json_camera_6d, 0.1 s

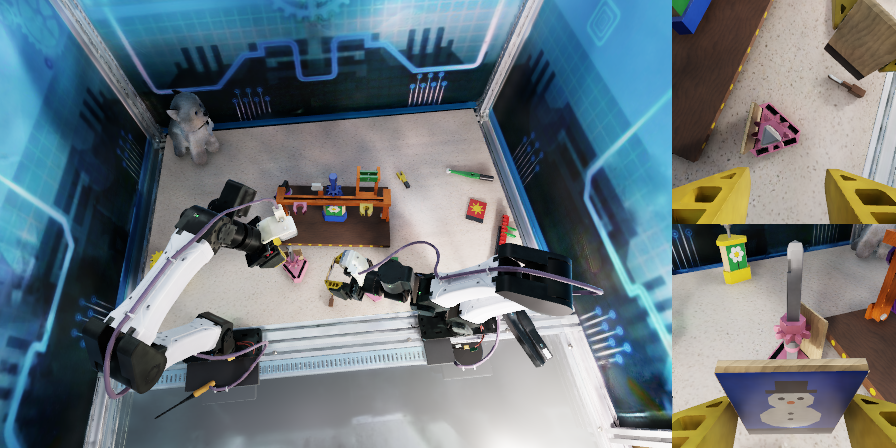R -7 121 912, -89 -17 42, 36 -84 41, 51. L -138 62 868, 51 29 81, 36 78 -51, 35. Camera 982, -2 -47 -89
{"right": {"position": [-0.007, 0.121, 0.912], "rotation": [-0.279, -0.518, -0.809, 0.355, -0.838, 0.414], "gripper": 0.051}, "left": {"position": [-0.138, 0.062, 0.868], "rotation": [0.779, -0.551, -0.299, 0.361, 0.784, -0.506], "gripper": 0.035}}

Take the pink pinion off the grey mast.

{"right": {"position": [-0.007, 0.121, 0.912], "rotation": [-0.279, -0.518, -0.809, 0.355, -0.838, 0.414], "gripper": 0.010}, "left": {"position": [-0.144, 0.061, 0.878], "rotation": [0.740, -0.666, -0.093, 0.577, 0.700, -0.420], "gripper": 0.057}}
